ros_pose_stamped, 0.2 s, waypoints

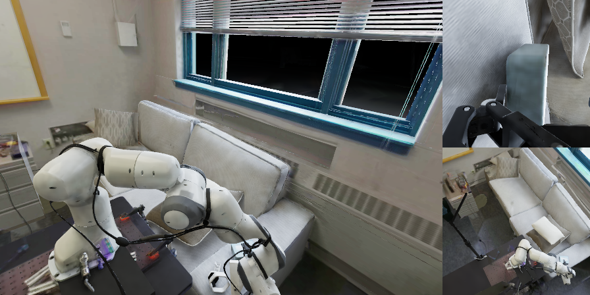R 512 -276 136, 50 73 -46, 26 38 89, 87. Camera -98 -675 1058, 65 62 -44, 71 -70 5
pose: {position: {x: 0.5125, y: -0.2757, z: 0.1359}, orientation: {x: 0.252, y: 0.818, z: 0.496, w: 0.150}}
gripper: {position: 0.0867}

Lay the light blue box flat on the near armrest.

pose: {position: {x: 0.4985, y: -0.2956, z: 0.1357}, orientation: {x: 0.252, y: 0.818, z: 0.494, w: 0.150}}
gripper: {position: 0.0870}
